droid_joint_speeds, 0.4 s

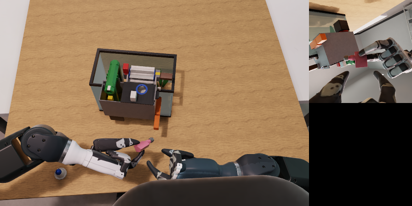R joints -47 -47 61 -40 -95 -5 -7, 298 19 243, 69 68 -24, -63 73 28, 41, tips 11 90 175, 12 146 182, -3 97 122, -22 100 124, -41 101 123. L joints -57 59 -61 -22 135 3 53, 332 56 219, 49 -86 -10, -78 -39 -50, 14, tips -10 100 174, -10 136 185, 4 98 123, 23 100 124, 41 103 123. Camera 109 34 886, 45 -2 -89, -5 -100 0

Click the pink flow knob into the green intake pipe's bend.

[0.14, -0.21, -0.08, -0.10, 0.14, 0.12, 0.03, 0.52, 0.000, 0.000, 0.000, 0.000, 0.002, 0.000, 0.000, 0.000, 0.000, 0.000, 0.000, 0.000, 0.000, 0.000, 0.000, 0.16, 0.08, 0.06, -0.05, -0.01, 0.09, -0.22, 1.00, 0.000, 0.000, 0.000, 0.000, 0.000, 0.000, 0.000, 0.000, 0.000, 0.000, 0.000, 0.000, 0.000, 0.000, 0.000]
